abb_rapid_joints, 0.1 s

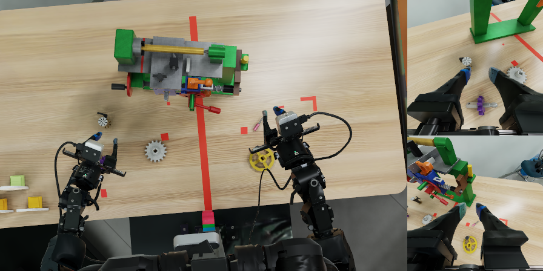R joints -16 30 2 117 34 4 -36, 321 -167 227, 84 27 -47, 27 -96 -7, 19. L joints 3 -47 29 66 -35 -19 -13, 307 240 75, 78 -37 -51, -44 -90 -2, 37. Camera 175 0 1470, 8 -1 -100, -9 -100 0
T_ROB_R: MoveAbsJ [-16.0,29.7,2.4,117.2,33.9,4.2,-36.0], vmax, fine, tool0;
T_ROB_R: g_MoveTo 18.6;
T_ROB_L: MoveAbsJ [2.7,-46.7,29.0,65.6,-34.7,-19.0,-13.0], vmax, fine, tool0;
T_ROB_L: g_MoveTo 37.2;

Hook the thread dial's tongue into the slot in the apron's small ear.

T_ROB_R: MoveAbsJ [-27.1,34.1,11.1,114.5,37.1,17.8,-20.6], vmax, fine, tool0;
T_ROB_R: g_MoveTo 19.3;
T_ROB_L: MoveAbsJ [-2.1,-41.7,29.4,53.4,-33.9,-20.1,-16.8], vmax, fine, tool0;
T_ROB_L: g_MoveTo 38.0;
